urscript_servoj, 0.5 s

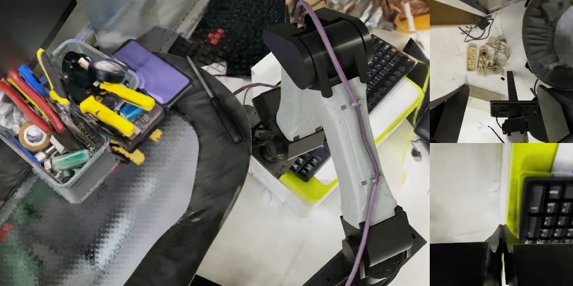R joints -17 143 39 32 -4 -26, 262 -390 183, 32 -2 -95, 17 -98 7, 0. L joints 12 86 110 -87 5 11, 276 361 702, 46 1 -89, 1 -100 0, 87. Camera 36 -37 1215, 31 -26 -92, -64 -77 0
servoj([-0.2883, 2.4907, 0.6769, 0.5576, -0.0741, -0.4533]) # right
rq_move(255) # right
servoj([0.2108, 1.5020, 1.9145, -1.5142, 0.0928, 0.1878]) # left
rq_move(0) # left

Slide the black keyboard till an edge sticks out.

servoj([-0.3111, 2.5282, 0.7087, 0.5782, -0.0772, -0.4720]) # right
